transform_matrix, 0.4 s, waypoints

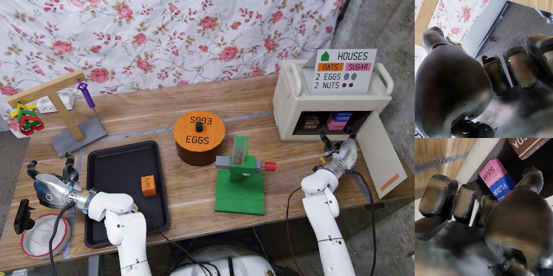R 563 -453 122, 95 -8 -29, 9 100 0, 73, tips -7 -130 242, -7 -219 242, 9 -149 145, 31 -153 139, 49 -153 126. L 551 492 198, 94 20 -27, -21 98 0, 81, tips -42 127 229, -44 223 226, -17 158 128, 3 162 122, 21 171 111. Camera 48 100 885, 60 -10 -80, -16 -99 0
right matrix: -0.287 0.085 0.954 0.563 0.026 0.996 -0.081 -0.453 -0.958 0.002 -0.288 0.122; gripper: 0.073; thumb: -0.007 -0.130 0.242; index: -0.007 -0.219 0.242; middle: 0.009 -0.149 0.145; ring: 0.031 -0.153 0.139; little: 0.049 -0.153 0.126
left matrix: -0.259 -0.205 0.944 0.551 -0.056 0.979 0.198 0.492 -0.964 -0.002 -0.265 0.198; gripper: 0.081; thumb: -0.042 0.127 0.229; index: -0.044 0.223 0.226; middle: -0.017 0.158 0.128; ring: 0.003 0.162 0.122; little: 0.021 0.171 0.111

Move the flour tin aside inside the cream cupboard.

right matrix: -0.270 0.164 0.949 0.591 0.045 0.987 -0.157 -0.521 -0.962 0.000 -0.273 0.130; gripper: 0.076; thumb: -0.006 -0.131 0.242
left gripper: 0.083; index: -0.044 0.222 0.226
